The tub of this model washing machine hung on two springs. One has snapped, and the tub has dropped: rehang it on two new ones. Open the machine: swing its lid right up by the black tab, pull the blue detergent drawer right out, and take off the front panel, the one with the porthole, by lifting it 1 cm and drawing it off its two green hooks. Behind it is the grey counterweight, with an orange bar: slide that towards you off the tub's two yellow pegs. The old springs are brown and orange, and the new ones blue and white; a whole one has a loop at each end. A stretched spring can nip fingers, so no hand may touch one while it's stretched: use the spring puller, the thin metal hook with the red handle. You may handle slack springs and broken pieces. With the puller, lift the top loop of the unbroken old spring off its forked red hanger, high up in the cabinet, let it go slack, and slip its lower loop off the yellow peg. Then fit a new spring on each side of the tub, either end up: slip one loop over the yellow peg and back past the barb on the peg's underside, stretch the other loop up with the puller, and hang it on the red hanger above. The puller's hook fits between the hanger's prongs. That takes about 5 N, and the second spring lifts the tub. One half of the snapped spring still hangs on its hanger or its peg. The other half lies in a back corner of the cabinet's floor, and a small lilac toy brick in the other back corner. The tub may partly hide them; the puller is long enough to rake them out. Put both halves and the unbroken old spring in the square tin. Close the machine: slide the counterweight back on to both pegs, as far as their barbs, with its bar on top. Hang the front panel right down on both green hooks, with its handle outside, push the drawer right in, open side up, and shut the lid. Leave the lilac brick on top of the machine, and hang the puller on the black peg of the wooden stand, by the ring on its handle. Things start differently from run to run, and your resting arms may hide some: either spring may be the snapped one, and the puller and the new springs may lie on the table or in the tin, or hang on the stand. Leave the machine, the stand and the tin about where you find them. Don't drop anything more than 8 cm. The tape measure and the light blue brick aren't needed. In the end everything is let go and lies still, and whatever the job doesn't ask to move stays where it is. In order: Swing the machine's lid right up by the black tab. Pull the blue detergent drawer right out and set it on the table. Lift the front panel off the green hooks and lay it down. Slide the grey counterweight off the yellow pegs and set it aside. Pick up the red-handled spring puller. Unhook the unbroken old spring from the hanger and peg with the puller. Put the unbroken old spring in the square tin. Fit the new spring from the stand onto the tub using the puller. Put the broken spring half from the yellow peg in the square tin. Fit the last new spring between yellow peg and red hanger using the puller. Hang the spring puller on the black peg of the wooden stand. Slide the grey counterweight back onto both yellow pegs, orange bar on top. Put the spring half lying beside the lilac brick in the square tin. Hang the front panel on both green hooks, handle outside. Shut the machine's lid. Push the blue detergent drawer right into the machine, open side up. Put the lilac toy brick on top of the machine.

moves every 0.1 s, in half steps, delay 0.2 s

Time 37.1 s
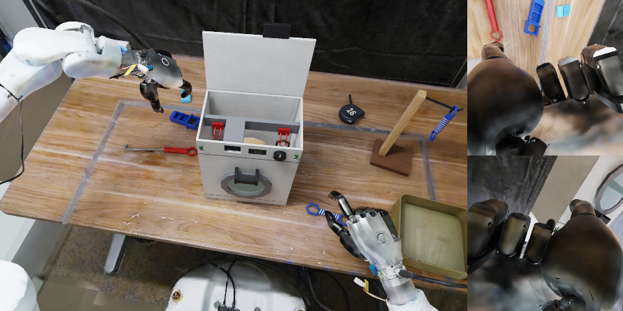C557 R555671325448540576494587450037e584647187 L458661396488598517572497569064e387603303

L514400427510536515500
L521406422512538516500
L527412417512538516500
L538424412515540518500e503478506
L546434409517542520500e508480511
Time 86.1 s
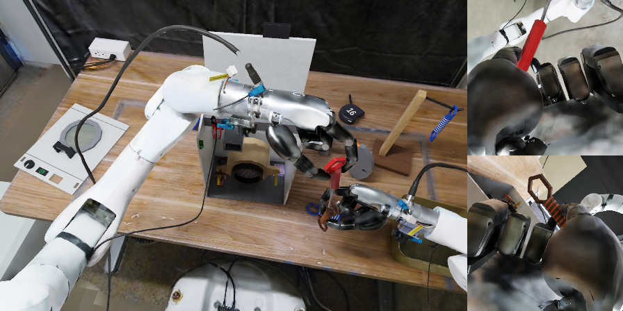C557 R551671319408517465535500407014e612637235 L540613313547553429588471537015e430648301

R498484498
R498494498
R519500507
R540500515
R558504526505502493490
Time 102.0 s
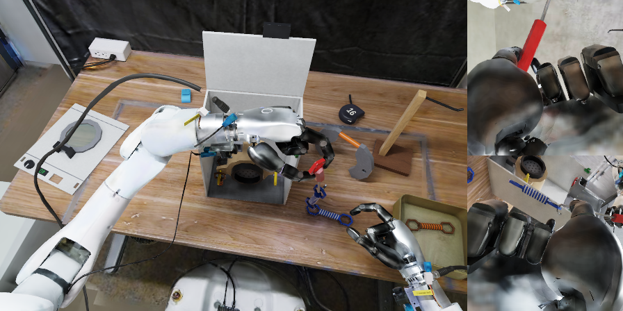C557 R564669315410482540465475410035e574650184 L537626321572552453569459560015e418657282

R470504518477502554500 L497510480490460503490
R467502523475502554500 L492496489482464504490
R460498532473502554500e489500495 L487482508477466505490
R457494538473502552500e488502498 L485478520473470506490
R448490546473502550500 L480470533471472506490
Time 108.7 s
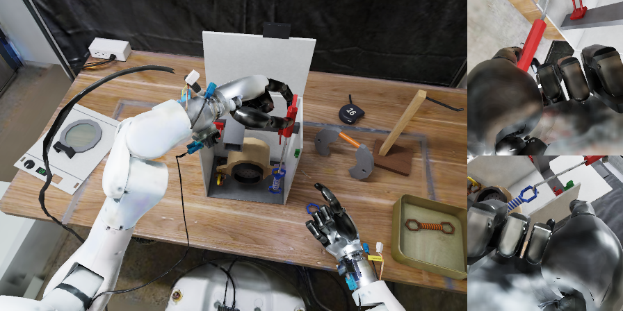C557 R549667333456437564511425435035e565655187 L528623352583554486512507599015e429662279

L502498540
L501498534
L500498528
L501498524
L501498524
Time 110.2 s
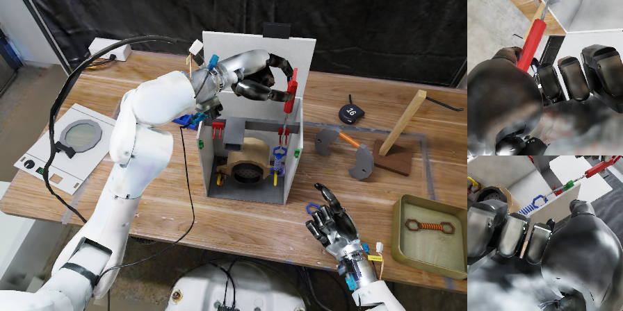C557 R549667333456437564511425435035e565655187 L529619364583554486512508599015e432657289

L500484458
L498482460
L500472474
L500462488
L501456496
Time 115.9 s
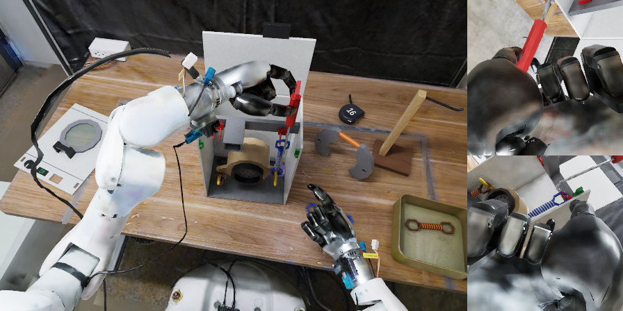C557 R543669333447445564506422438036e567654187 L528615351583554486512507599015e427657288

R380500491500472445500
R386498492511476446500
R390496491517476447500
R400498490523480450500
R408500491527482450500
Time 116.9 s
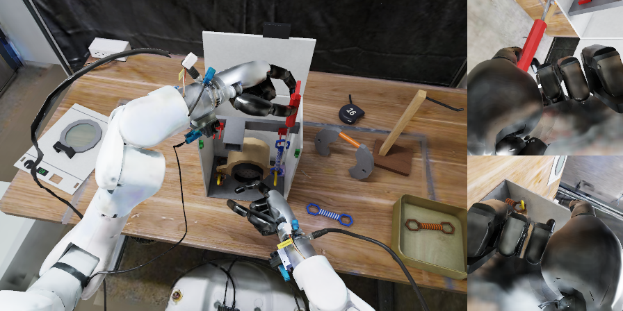C557 R499673331408507539462459417036e586655203 L528615351583554486512507599015e427657288

R456512492543488462500
R464516491543486464500e522498543
R469518492543486464500e520498544
R475518495545488461500
R477516497545488463500
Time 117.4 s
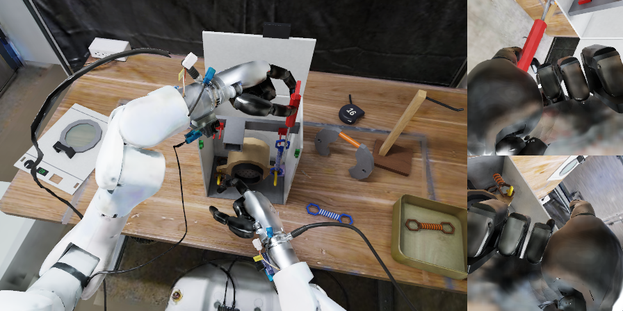C557 R489675330411527537465513407036e591655213 L528615351583554486512507599015e427657288

R484516498545488463500
R488518502545488463500
R490518503545488463500
R492518503545488463500
R497518505545488463500
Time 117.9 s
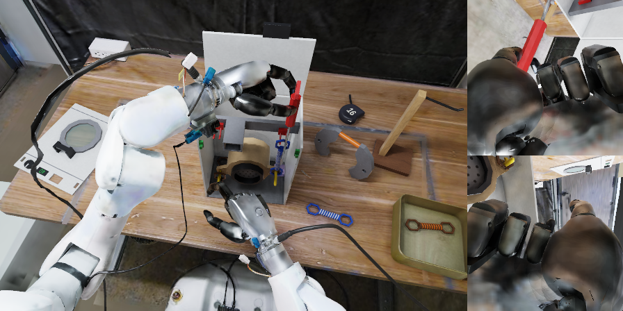C557 R485677330417537542483555418036e593656221 L528615351583554486512507599015e427657288

R499518504545488463500
R503520508545488463500
R503520508545488463500
R506520511545490461500
R508520511545490461500
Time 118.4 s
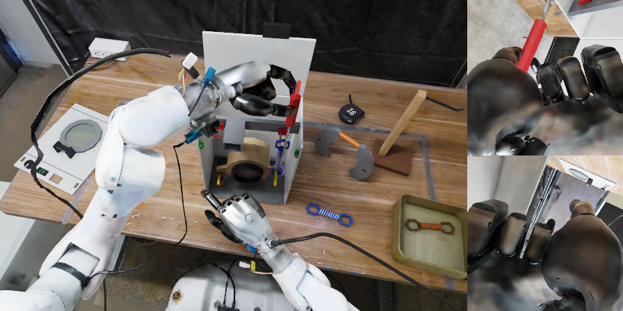C557 R484681331426543551514584448036e595655230 L528615351583554486512507599015e427657288

R510520513545490461500
R512522512545490459500
R512522514545490459500
R514524516545492461500
R515526518543492460500
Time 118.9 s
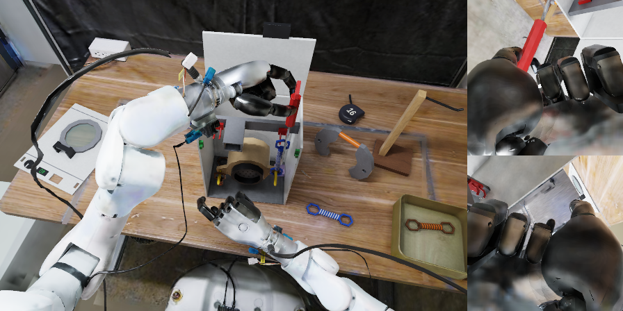C557 R485685333436544563548587487036e597653237 L528615351583554486512507599015e427657288

R515528518543492460500
R517528522543494460500
R519534524543496458500
R520538526543496458500
R520540529543494458500
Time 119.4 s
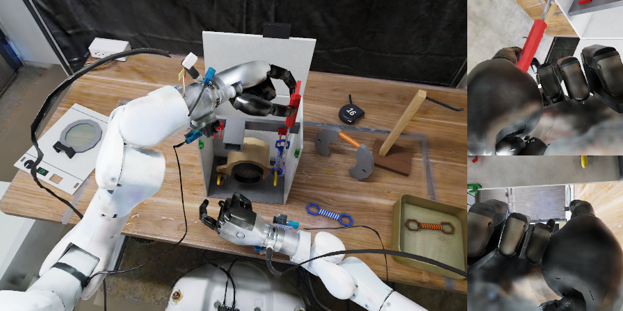C557 R489693338448537577578558525036e599651244 L528615351583554486512507599015e427657288

R521546533541496458500
R519548538541498458500
R514548540533498463500
R510546543528498470500
R501536548516500484492
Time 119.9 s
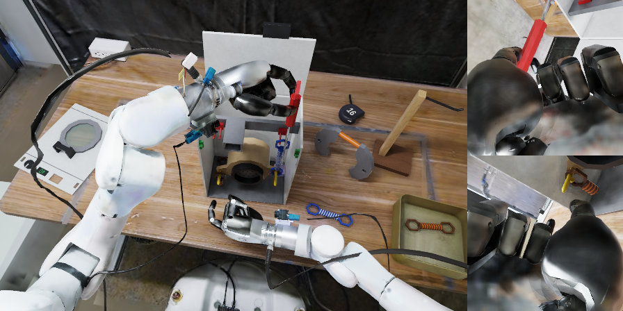C557 R493703345456526586590517541036e598651249 L528615351583554486512507599015e427657288

R493528549503500495492
R492514529500500500495e482502533
R500504512e499496518
hold
R502504498
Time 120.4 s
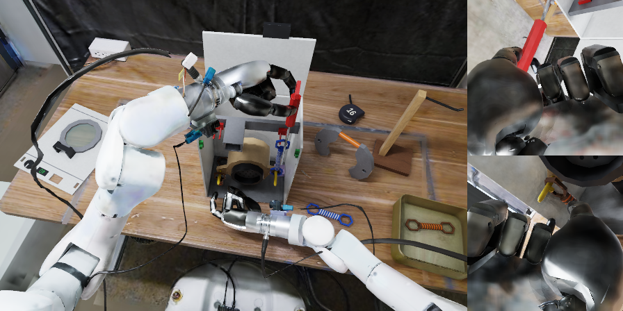C557 R492710354458522588591505542029e593653256 L528615351583554486512507599015e427657288

hold
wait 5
R499502510
R497504519
R491502525
R490502528
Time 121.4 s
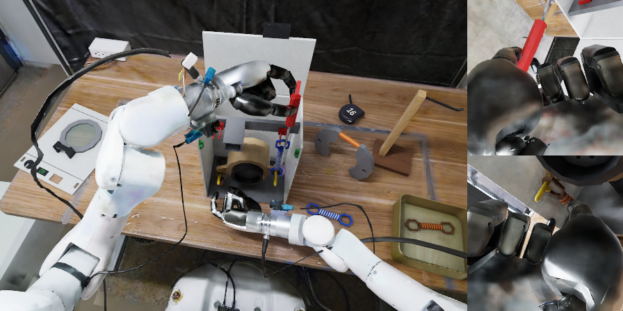C557 R493711355458522588591504542029e592652257 L528615351583554486512507599015e427657288

R492504527e484496532
R492504527e485494534
R491504525
R489502526
R492500515
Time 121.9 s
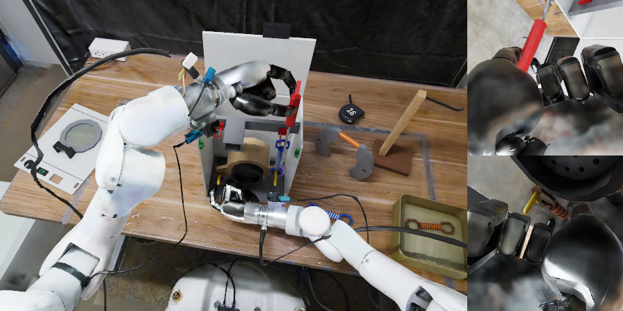C557 R491712362458522588591504542029e589652263 L528615351583554486512507599015e427657288

R495498505
hold
hold
R496498499500498500492
R496498499500498500492
R498498500500500500486
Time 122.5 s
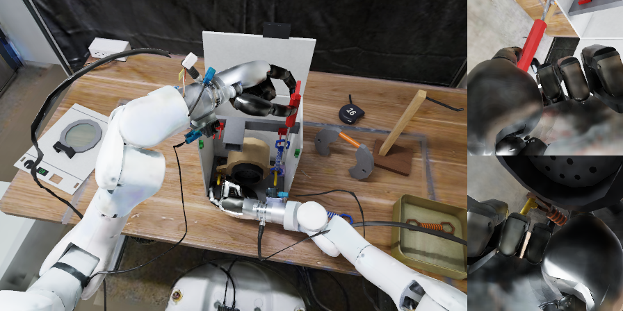C557 R491712364458522588591504542026e587652265 L528615351583554486512507599015e427657288

R498500500500500500488
R498500498500500500491
R498500498500500500495
R500502500500500500495
R500502500500500500495
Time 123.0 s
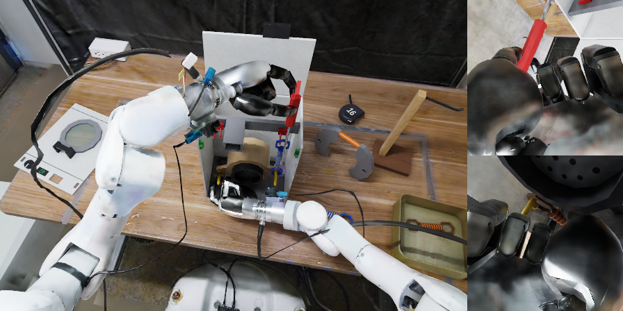C557 R490712364458522588590504542014e587652266 L528615351583554486512507599015e427657288

hold
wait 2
R499498490
R499496482
R498496474
R500498472
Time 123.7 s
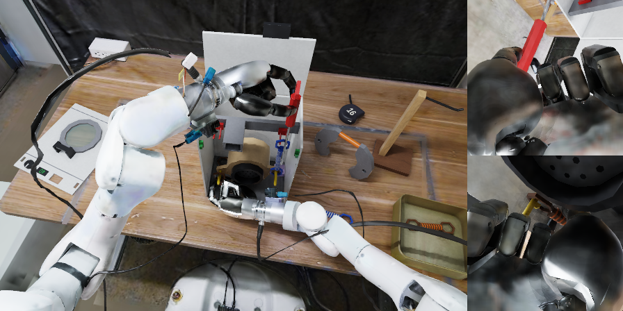C557 R490711364458522588590504542014e587652265 L528615351583554486512507599015e427657288

R499498464
R498500460e525488488
R498502460e525488490
R497500462
R499498478
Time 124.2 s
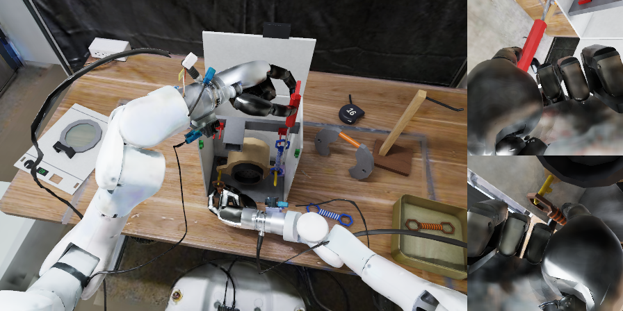C557 R490711356458522588591504542014e592651261 L528615351583554486512507599015e427657288

R501500490
hold
hold
hold
R504500487497506490489 L491502477510506497490
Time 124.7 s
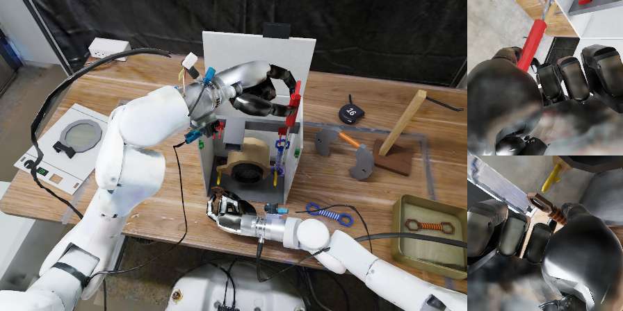C557 R489711352458522588590504543014e595650259 L528615351583554486512507599015e426657286

R506498473491512481490 L480504456522512495490
R509488448484518470490 L461510425533520489490
R513480434476526461490 L450516404540526486490
R529468431477532463490 L441526395534530485490
R542458438477538467490 L441532397528534486490
R568456454478544475490 L439524410517542490490
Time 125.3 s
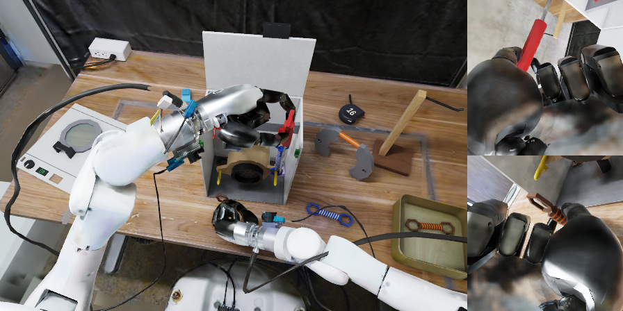C557 R495712344483542589596485525014e603644255 L522614333585550483530479593015e418663266

R582452466481546480490e499500496 L440514416509550493490
R598452482484548486490e503500492 L439486436508552497490
R606452493486548490490 L440466448508556501490
R611456501489550495490 L451458468510544501490
R614460504492548501490 L465462483510532501490
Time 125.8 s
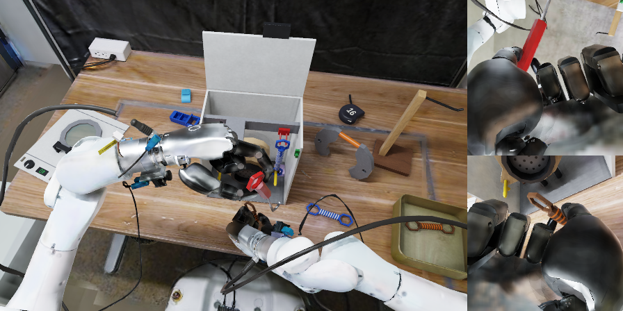C557 R517704333528560575594468491014e605643252 L508615308575546452565466568015e408661258

R620466505490548503490 L483480492506516501490e460462544
R626470507491548505490 L496492501e454464521
R624470509493546507490
R626472509493546509490
R626474507493546511490
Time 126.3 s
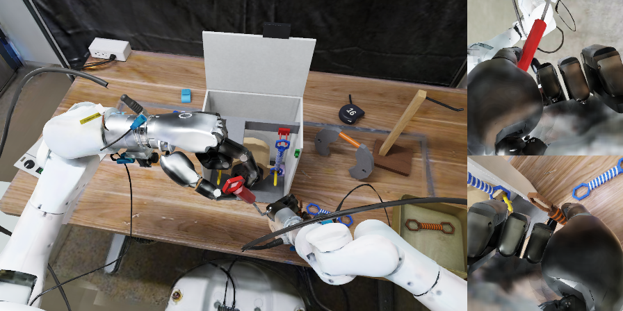C557 R544696332553568551584467457014e611636246 L502610304564550441577463552015e401654271

R632476506494546513490 Le478484503
R632478504492544517490 Le474480504
R634480503493544519490e527398450
R637484501495544521490e509442436
R634490493493544525490
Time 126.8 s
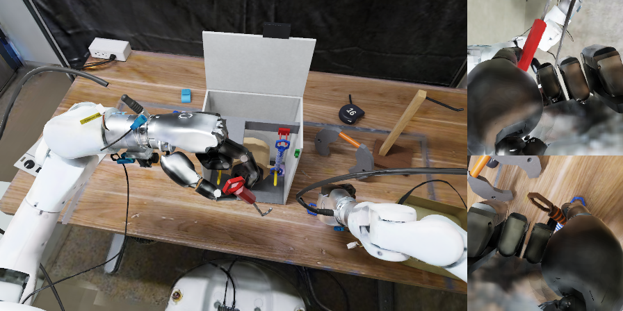C557 R577691332555581521564474428014e621617234 L502610304564549441577463552015e398652272

R641496484493548535490
R649498483494552541490e478572426
R638506477494548545490e476564445 Le484486502
R618508477497542549490 Le484486502
R605516471499540551490
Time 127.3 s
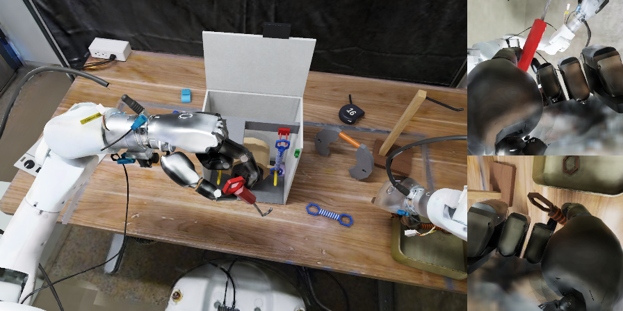C557 R603691328535594499544483412014e620618221 L502609304564549441577463552015e397651272

R594526463499538551490
R574538453497532553490
R566542450500530555490
R547558463499522538490
R531572477499514522490
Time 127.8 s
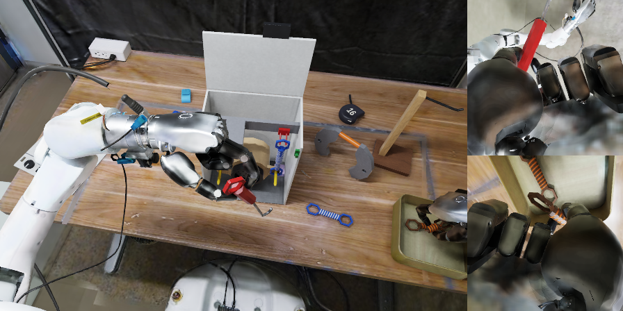C557 R623696320489599494521496402014e617624217 L502609304564549441577463552015e396650272

R509570493500506512490
R502562500e497512525
R497544506e501502518
R500534502
R502518502
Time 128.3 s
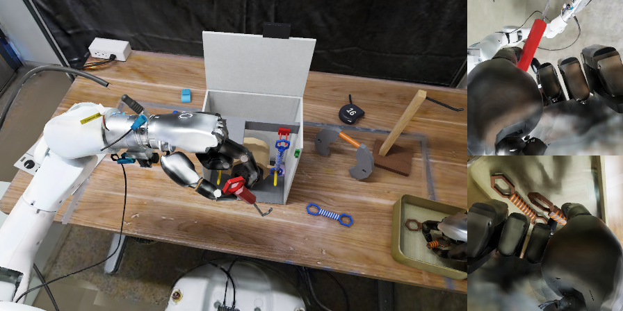C557 R628712315473596495513499401014e617628222 L502609304564549441577463552015e396650272

R501504504
R501498504
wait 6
R498500500500500500517
R498500500500500500517
R500500500500500500514
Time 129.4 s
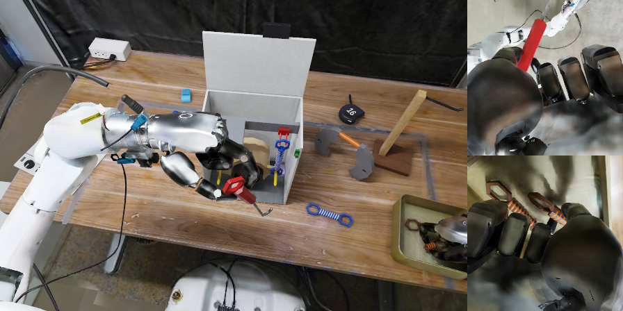C557 R628715316473596495513499401014e617628224 L502609304564549441577463552015e396650272

hold
hold
hold
hold
R500478500
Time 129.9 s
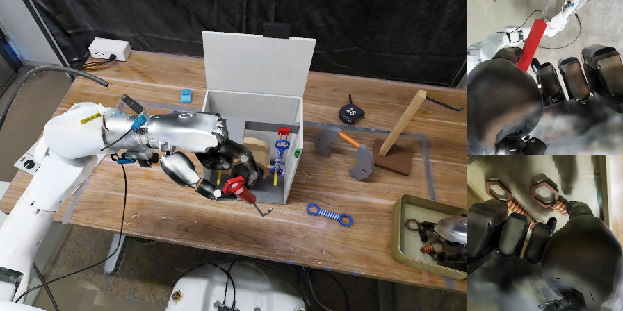C557 R628715316473596495513499401026e617628224 L502609304564549441577463552015e396650272

R500454500
R491426509503498495500
R482412517507498491500
R446428532506504485500
R417452542505512481500
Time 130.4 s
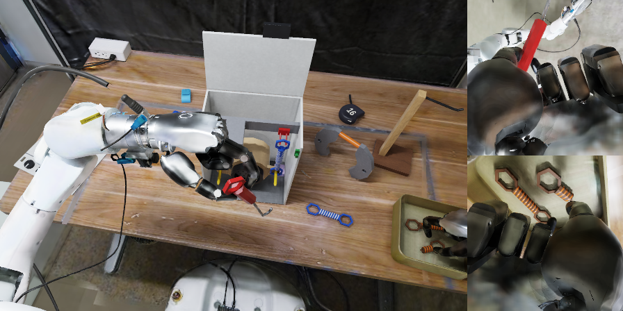C557 R627705317474597496513499401026e617625219 L502609304564549441577463552015e396650272

R386482540504514483505
R378498539504518485505
R372512538500520488500
R368520537499520490500e481538511
R366522539499522492500e485542534
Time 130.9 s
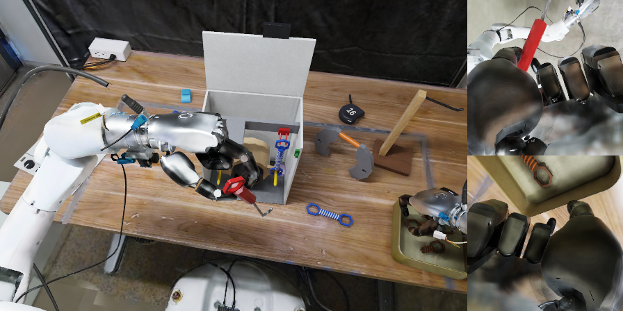C557 R609699327490600501497501400029e612630208 L502609304564549441577463552015e396650272

R366524539499522492500
R362522540499522496500
R360520540500524498500
R381514533500518502505
R399508528501512504505
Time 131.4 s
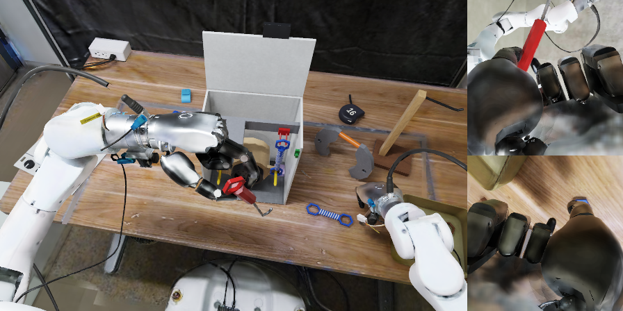C557 R580705337502600500470501405029e605644218 L502609304564549441577463552015e396650272

R448502517500506502500
R475502508
hold
hold
hold
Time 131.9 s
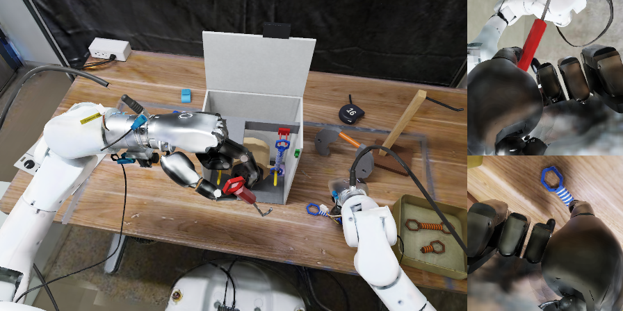C557 R568706340500600500465500406033e597654228 L502609304564549441577463552015e396650272

R498522502
R498544502
R500558498
R499560494
R499548494
R499536494
R499518496
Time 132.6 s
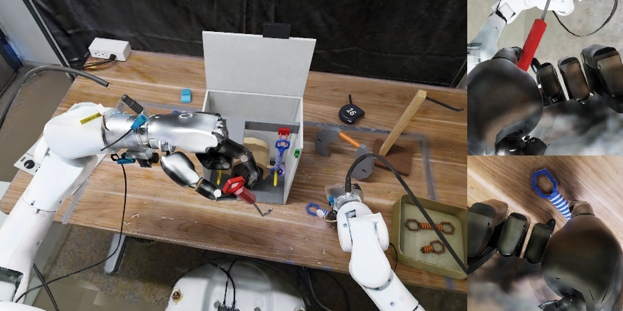C557 R568716341500600501465501406033e595655227 L502609304564549441577463552015e396650272

R497508496
R499508494
R499508494
R499508494498498500492
R499508494498498500492
R499508494498498500484
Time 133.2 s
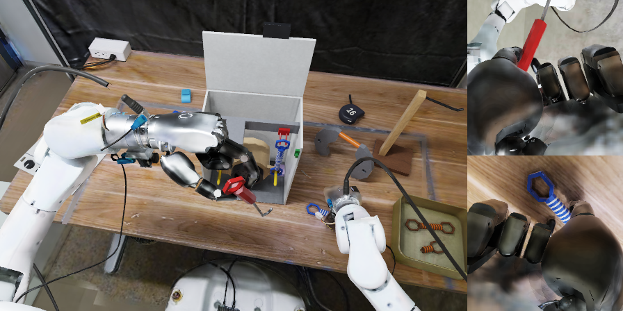C557 R568718341500600501465501406033e594656226 L502609304564549441577463552015e396650272

R503504495498500500484
R504502497500500500488
R504500499500500498491
R502500498500500498495
R500500500500500500495
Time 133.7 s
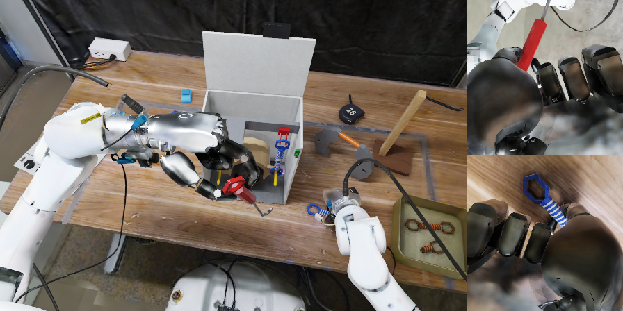C557 R568719340500600501466500406014e594656226 L502609304564549441577463552015e396650272

R500500500500500500495
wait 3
R500482500
R500464500
R501436504
R501420508
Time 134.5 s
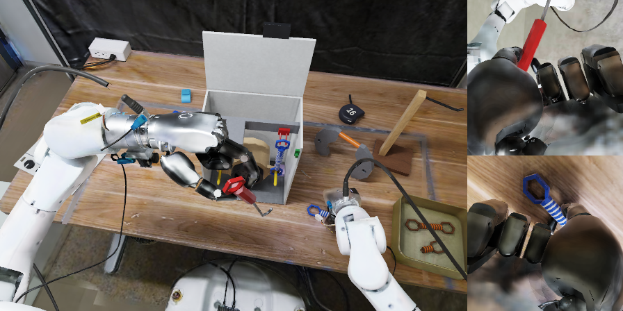C557 R568718339500600499466499406014e595655226 L502609304564549441577463552015e396650272

R502424512
R502436512
R501464508
R499482508
R501494504
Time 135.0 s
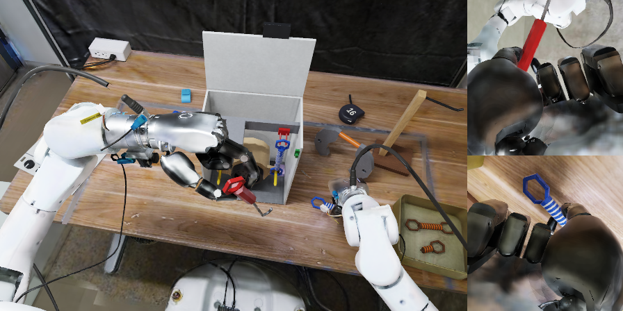C557 R568705339500600499466499406014e598653228 L502609304564549441577463552015e396650272

R501494504
R501494504
R501494504
R501496504
hold
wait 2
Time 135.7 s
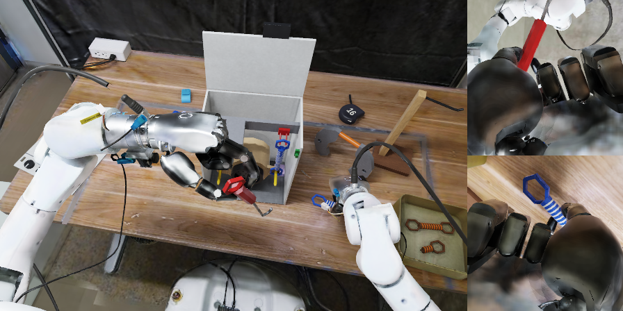C557 R568703340500600500466500406014e598652227 L502609304564549441577463552015e396650272

hold
R486496490503494510490
R473492480507488521490
R462488461511480535490
R457484450514474544490
R466480446511474547490
R475480449507474548490
R482476460505474548490
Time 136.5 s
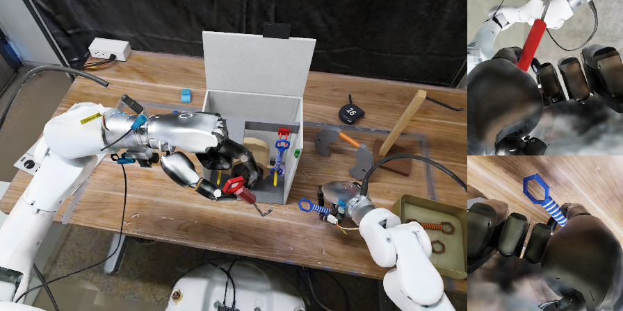C557 R555699334469595507483501401014e602647214 L502609304564549441577463552015e396650272

R483474464501476550490
R482468472497476551490
R479464477493476551490
R475458483491476552490
R468456484489474552490
